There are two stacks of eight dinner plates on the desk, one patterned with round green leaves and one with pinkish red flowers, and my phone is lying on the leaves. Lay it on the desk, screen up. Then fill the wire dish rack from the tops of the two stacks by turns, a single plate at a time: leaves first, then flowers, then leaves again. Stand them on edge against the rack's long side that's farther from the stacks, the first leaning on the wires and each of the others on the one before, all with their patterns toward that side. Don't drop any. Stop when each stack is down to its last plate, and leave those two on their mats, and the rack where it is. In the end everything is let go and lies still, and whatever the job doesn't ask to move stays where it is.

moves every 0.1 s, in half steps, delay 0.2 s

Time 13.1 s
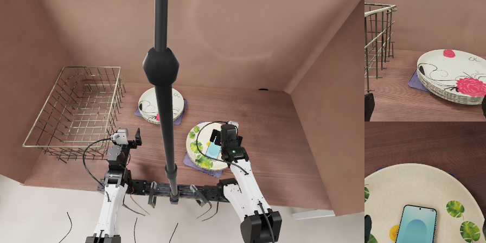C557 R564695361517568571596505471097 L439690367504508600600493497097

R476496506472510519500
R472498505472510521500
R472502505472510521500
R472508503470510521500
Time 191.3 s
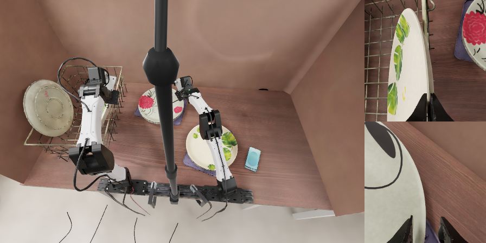C557 R505720456474570567583481552020 L417665397485580558598521497003

L501510494503496506498
L499506494
L499502492
L499500492500496500514
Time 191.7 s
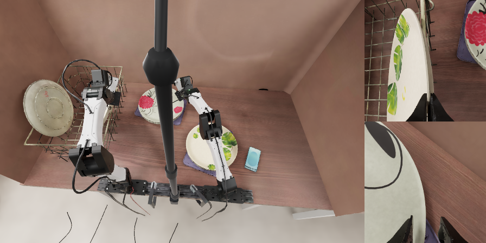C557 R505720456474570567583481552020 L418667398482579559597524497003

L501500492500496500512
L501500492500496500508
L501504494
L500516496
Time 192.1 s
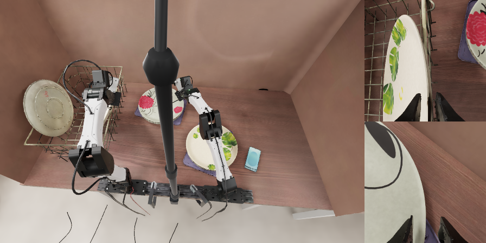C557 R505720456474570567583481552020 L418667397481578559597526498014

L500500500500500500500
L500500500
hold
hold
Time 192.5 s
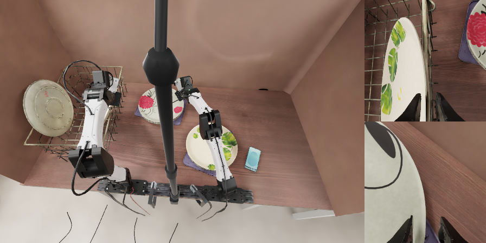C557 R505720456474570567583481552020 L418667397480578560597526498014

L500496502496496504500
L501494506491494509500
L501492510487492511500
L495494516487488513500
L493502513489490509500
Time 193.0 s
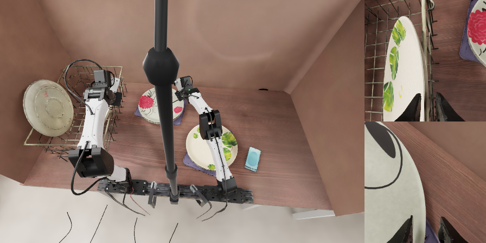C557 R505720456474570567583481552020 L419666397478578558596529498014

L493504509495492507500
L491510507496494502500
L491520507
L491526507
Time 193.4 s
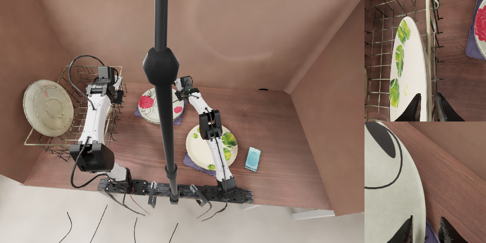C557 R505720456474570567583481552020 L419665398472579554594533500014

L488536503494496499500
L488544499492496499500
L488542499494498499500
L486538497494498499500
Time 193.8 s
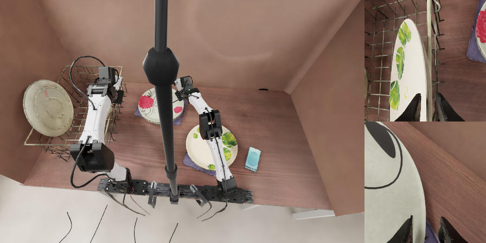C557 R505720456474570567583481552020 L418666399472578555594534500014

L483534493494498499500
L485528493
L487526493
L489524493
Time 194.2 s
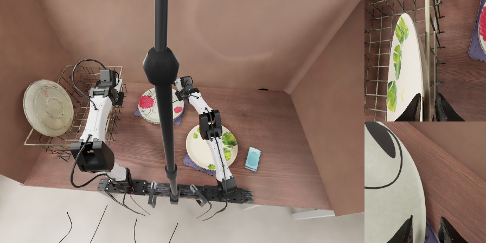C557 R505720456474570567583481552020 L417671400471579554594534501014

L489522493
L491516493
L493510493
L495508492
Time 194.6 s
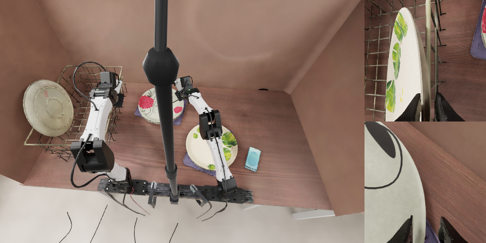C557 R505720456474570567583481552020 L416674400470579554594534501014

L495508492
L497506494
L500504498
hold
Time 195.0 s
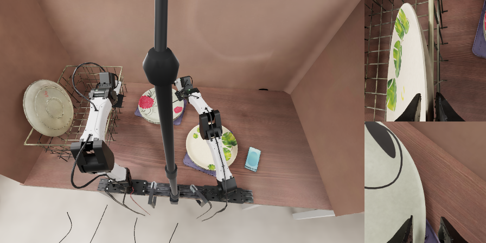C557 R505720456474570567583481552020 L415674399470579553594534501014

hold
hold
hold
L498508498
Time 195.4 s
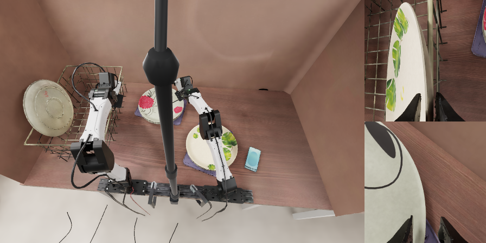C557 R505720456474570567583481552020 L415674399471580553594534501014

L496512498
L496508500
hold
L500498504502500502486
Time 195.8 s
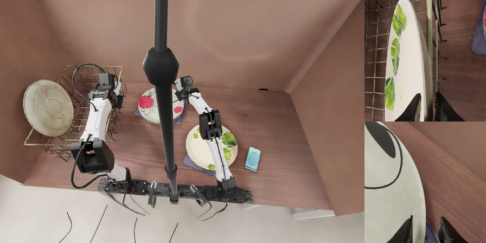C557 R505720456474570567583481552020 L415676399471580552594533501014

L500498504502500502486
hold
L504500502
hold
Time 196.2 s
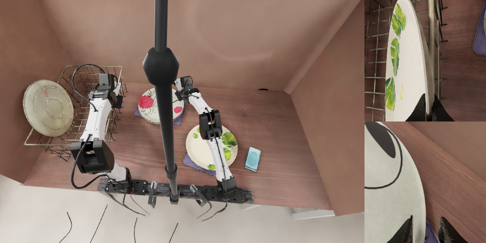C557 R505720456474570567583481552020 L415676399471580552594534501003

hold
L500492502
L500486502
L500478502
L500470502
L499454506
L495440510
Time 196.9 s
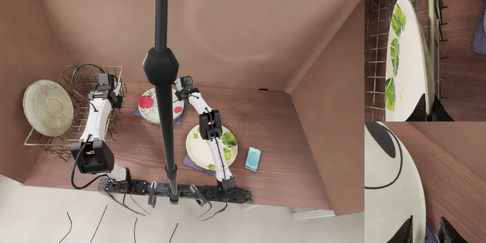C557 R505720456474570567583481552020 L415676398471581552594534501003

L491430517508498501497
L489430517508498503497
L489432517506498503497
L487434515504498504497
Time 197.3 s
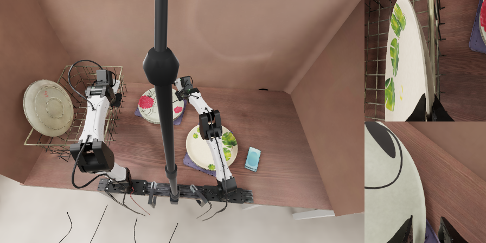C557 R505720456474570567583481552020 L416670397473582551595532499003

L487450515506498503497
L487466515506498503497
L489478511504498504497
L487478511505498506497
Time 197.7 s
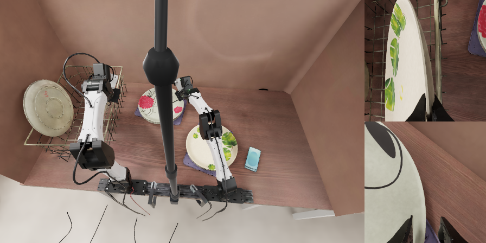C557 R505720456474570567583481552020 L416664398473581552595531499003

L487478511505498506497
L487478511505498506497
L489482507503498506497
L490488503
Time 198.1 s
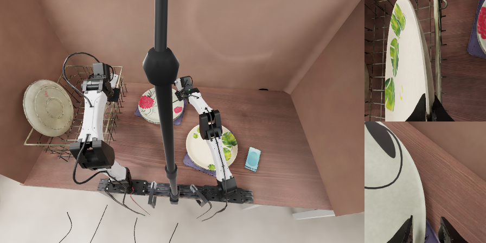C557 R505720456474570567583481552020 L416663398474581552595531500003

L492494501
L492498499
L494500499
hold
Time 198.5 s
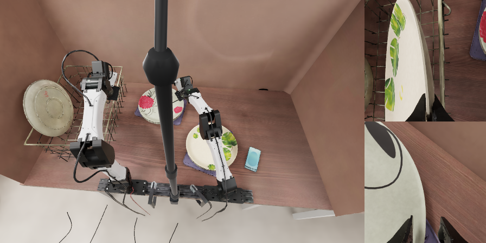C557 R505720456474570567583481552020 L415661399472580553595533500003

hold
hold
hold
hold
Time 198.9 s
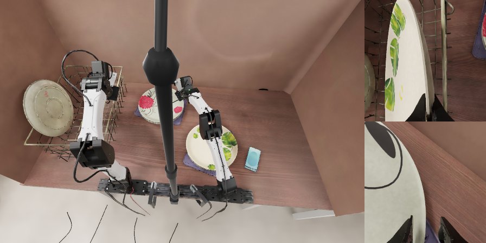C557 R505720456474570567583481552020 L414661399471580553594534501003

L492498499502502496497
L482494496
L467488493501504490497
L463482493503508488497
L459480494505512484497
L461482495504516482497
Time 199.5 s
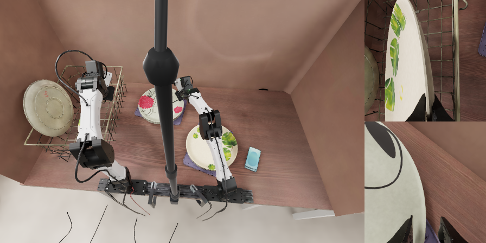C557 R505720456474570567583481552020 L408660397471580552594533503003

L464486497504518480497
L466488501506520479497
L472494506506520479497
L479500508506518479497
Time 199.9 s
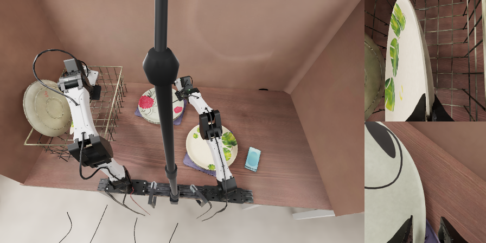C557 R505720456474570567583481552020 L396657394475582552596527503003

L487506513508516481497
L489508513508514481497
L495506512509512483497
L497502512509512483497
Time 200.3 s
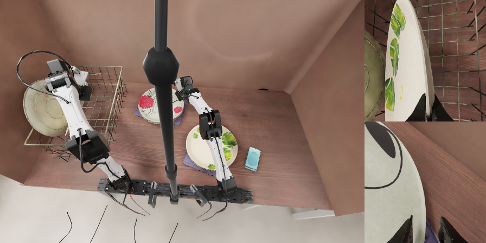C557 R505720456474570567583481552020 L388658393482584552598520501003

L505500512507512485497
L507498513509510487497
L513498513509510489497
L517496513509508489497
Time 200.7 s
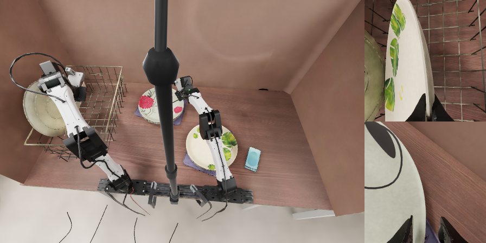C557 R505720456474570567583481552020 L384659393486584552599516499003

L517496513507508491497
L517496513507508491497
L517496513507508491497
L517496513507506491497
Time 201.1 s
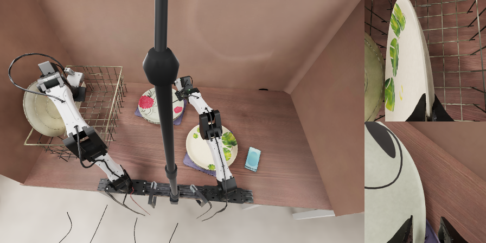C557 R505720456474570567583481552020 L384659394488584553599515499003

L515496511505506493497
L511496507506504495497
L507498505
L504498504
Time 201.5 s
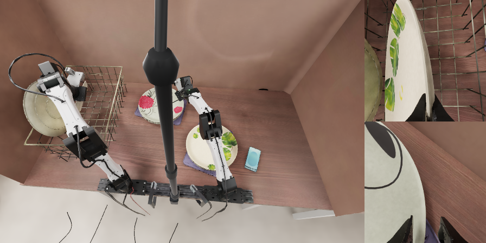C557 R505720456474570567583481552020 L386659394491583554599513497003

hold
hold
hold
L490506497498500496497
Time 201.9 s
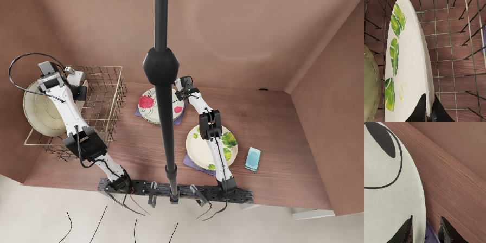C557 R505720456474570567583481552020 L386659395492582556599512496003

L478512496499500494497
L468514497499500492497
L466514499499502492497
L476508502499504494497
L484504501502504496497
L488502501502504496497
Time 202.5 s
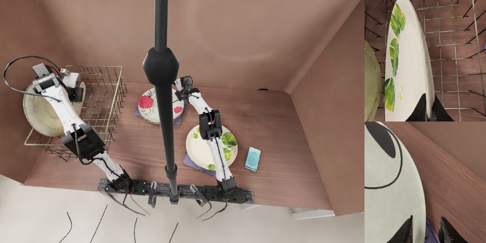C557 R505720456474570567583481552020 L381661395495583555600508497003

L488504501
L490504501
L494510501
L494512501
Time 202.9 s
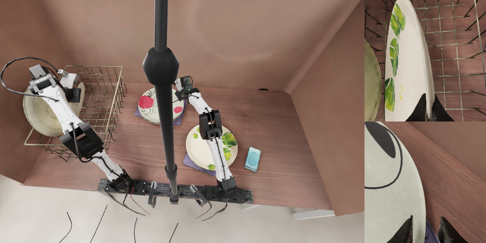C557 R505720456474570567583481552020 L379662395497583556600506496003

L494514501500502496497
L498516498
L500516498
L500518498
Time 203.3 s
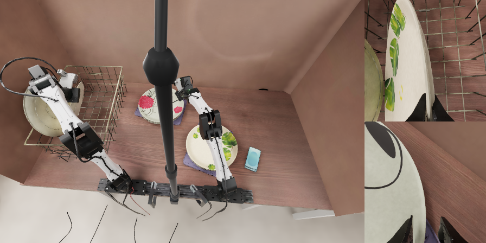C557 R505720456474570567583481552020 L378662395497582557600507496003

L500518498
L500518498
L502516498
L502512498
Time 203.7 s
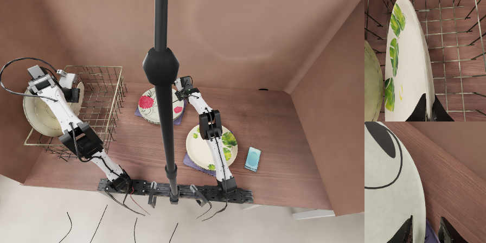C557 R505720456474570567583481552020 L378662395497582557600506496003

L502508498
L502504498
hold
hold
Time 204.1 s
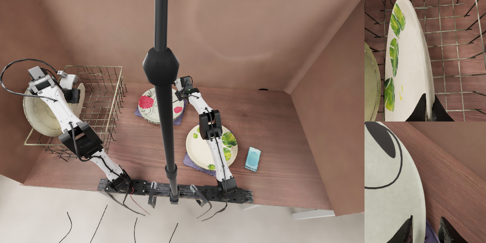C557 R505720456474570567583481552020 L378664395499583556600505495003

hold
hold
L496498498500500500514
L490498499500500500511
L474490500497500514517
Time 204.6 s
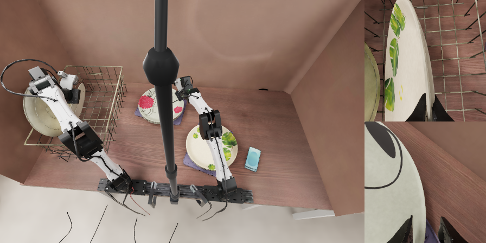C557 R505720456474570567583481552020 L378664395499583556600505495004

L458482502497500528509
L444474503494500541515
L436470502492498549511
L428470504491498553515
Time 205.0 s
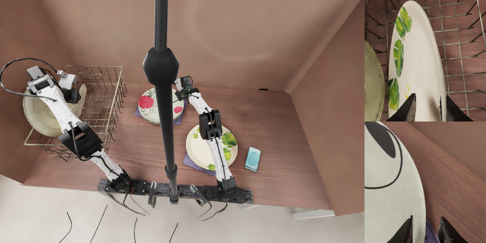C557 R505720456474570567583481552020 L376663395496583556599510493025

L426474501487498555510
L424478501485498556515
L424484501485498556511
L424488501485496554515
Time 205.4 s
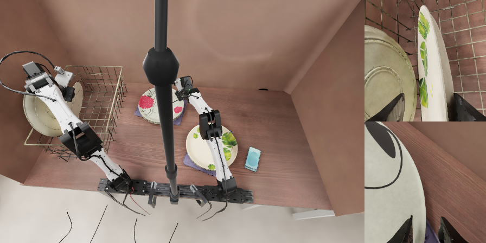C557 R505720456474570567583481552020 L367658396478580556594532491045

L426496499483496552510
L431504494480496548515
L433504490478494548510
L439500487480494546515
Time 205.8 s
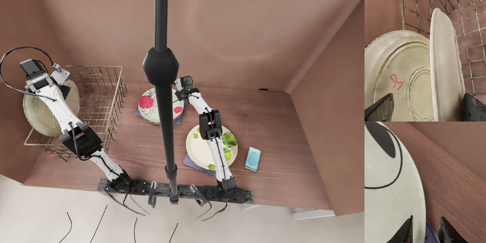C557 R505720456474570567583481552020 L356654398457571556582557490065

L441488487482494546510
L446480485484494544513
L450474484486494541508
L468482483489494529500
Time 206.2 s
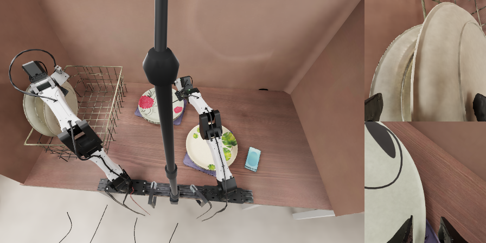C557 R505720456474570567583481552020 L346654400443563553566573485083

L470484481490494527500
L470482481493492529500
L476480478494492523500
L480476476494492523500
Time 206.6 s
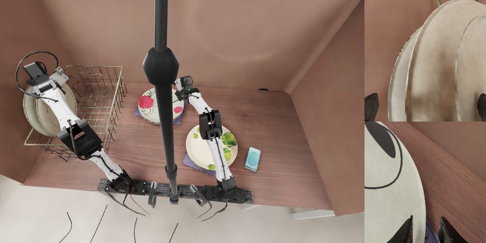C557 R505720456474570567583481552020 L340654401434555552554582481089

L480470478498492524500
L482472476498492522500
L484476475498492518500
L482474478498492520500
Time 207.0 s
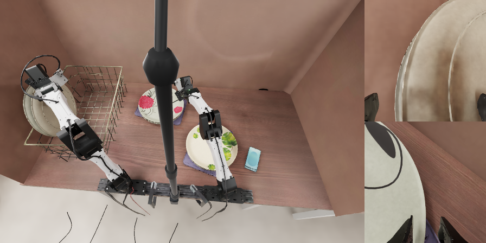C557 R505720456474570567583481552020 L337654401430549551545587479089

L486472477499492516500
L490474477499490514500
L490472479499490516500
L492472479501490512500
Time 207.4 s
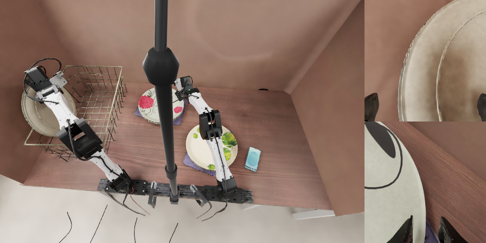C557 R505720456474570567583481552020 L334654401427545551539589477089

L498474478501492508500
L498472478503492508500
L500472478503492506500
L500472480505490506500
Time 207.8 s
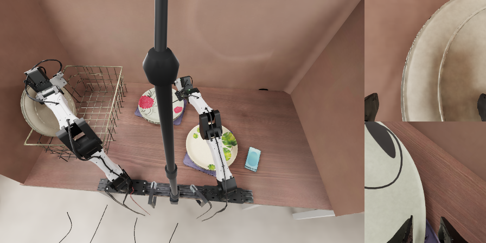C557 R505720456474570567583481552020 L333654401425544550536590475089

L501472484505492506500
L499484488504494504500
L500496496
L500506500
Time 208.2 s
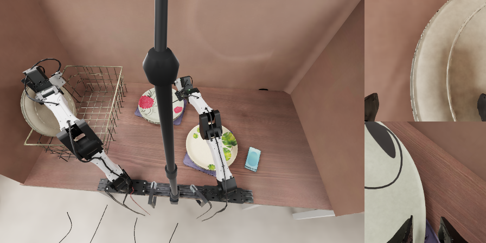C557 R505720456474570567583481552020 L333651399423541548534591477089

L498506502
L500504502
L500504504
L500504504
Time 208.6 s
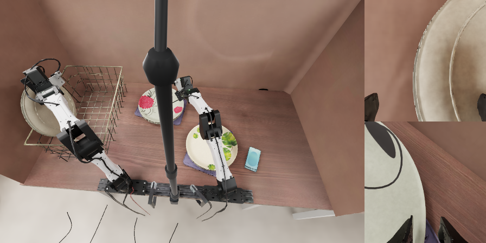C557 R505720456474570567583481552020 L333650398422540548534592478089

hold
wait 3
R500514498 L515502493
R498524498 L533500483
R500534496 L570492470498508498500
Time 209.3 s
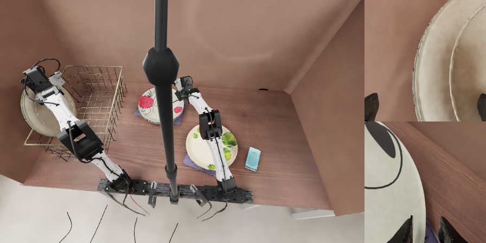C557 R505720456474569567583481552020 L333651398422540548534592479089

R499534494 L599474463500514502500
R499534494 L625468479500532502500
R499536494 L632478496498546500500
R499532494 L631496510494556499500
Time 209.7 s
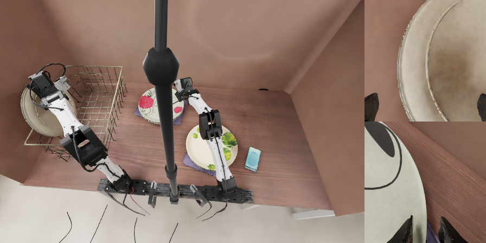C557 R505722457474569568583481552020 L343652392424542549535591477089

R499528494 L634512520490562497500
R491532489 L639514522490566495500
R482536482 L640508521492566497500
R474534476494500501500 L642504519494566499500
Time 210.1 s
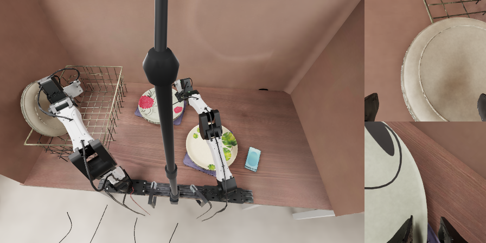C557 R505723457474568568583480552020 L362650390437544564530590468089

R468528475494502503500 L644504517494568499500
R467522473489502511500 L644508515492568497500
R463522467482500520500 L644510515492568497500
R456522462473498533500 L648514513494568499500
